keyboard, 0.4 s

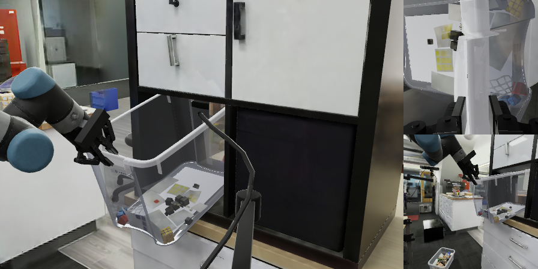R -236 346 977, 40 74 53, -44 67 -60, 19. Camera 570, 0 28 96, 100 0 0

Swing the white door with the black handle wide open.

> z29
